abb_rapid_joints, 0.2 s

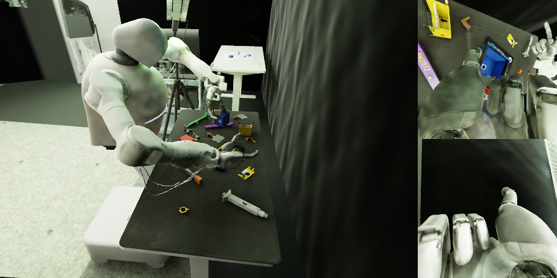R joints 72 -48 -9 85 2 -33 26, 571 -136 185, 55 83 11, -71 40 58, 95, tips -67 -41 197, -71 -154 195, -28 -80 96, -7 -84 89, 10 -90 78. L joints 96 -62 -23 91 134 -59 -22, 453 184 181, 68 -54 -50, -62 -78 0, 75, tips -52 52 198, -53 141 198, -26 77 97, -6 79 93, 13 85 83. Camera 473 -1095 816, -6 84 -53, 100 7 0
T_ROB_R: MoveAbsJ [71.7,-47.5,-8.9,84.7,2.2,-33.3,26.4], vmax, fine, tool0;
T_ROB_R: g_MoveTo 95.0;
T_ROB_R: Set_thumb [-67.0,-40.6,197.1];
T_ROB_R: Set_index [-71.0,-153.7,195.4];
T_ROB_R: Set_middle [-27.6,-79.5,96.2];
T_ROB_R: Set_ring [-7.1,-83.7,88.9];
T_ROB_R: Set_little [10.0,-90.1,78.5];
T_ROB_L: MoveAbsJ [96.4,-62.1,-23.2,90.7,134.3,-59.0,-22.3], vmax, fine, tool0;
T_ROB_L: g_MoveTo 74.7;
T_ROB_L: Set_thumb [-52.4,52.5,198.2];
T_ROB_L: Set_index [-53.3,141.3,198.4];
T_ROB_L: Set_middle [-25.5,77.0,97.0];
T_ROB_L: Set_ring [-6.1,78.6,92.8];
T_ROB_L: Set_little [12.9,84.9,83.4];

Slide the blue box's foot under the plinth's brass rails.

T_ROB_R: Set_index [-71.0,-153.8,195.3];
T_ROB_L: MoveAbsJ [96.2,-61.3,-23.4,89.7,134.2,-58.9,-22.8], vmax, fine, tool0;
T_ROB_L: g_MoveTo 32.3;
